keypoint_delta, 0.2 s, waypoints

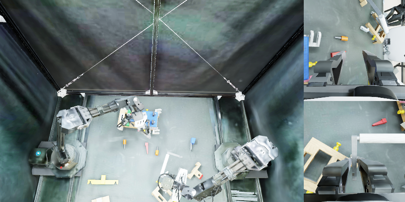R 119 1131 107, -47 79 39, 31 -26 91, 10. L 18 1089 326, 35 69 -64, -6 -66 -75, 35. Camera 1236, 3 90 44, 100 -3 0

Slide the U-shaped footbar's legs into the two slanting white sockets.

R480504524489483525483485506 L492499491509468483509485478
